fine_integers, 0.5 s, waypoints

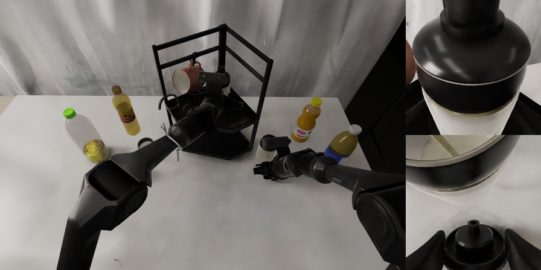R 397 -199 25, 40 7 -91, 15 -99 -1, 55. L 573 -14 205, 88 -21 -42, -24 -97 0, 67. Camera 2 1 717, 62 5 -79, 5 -100 -3
39702,-19863,2534,-30285,-2303,-6396,5542,57291,-1379,20511,25272,-3052,16198,6672

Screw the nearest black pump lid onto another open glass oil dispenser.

39702,-19863,2534,-30286,-2312,-6396,4984,57239,-1487,20307,25303,-3079,16138,9160
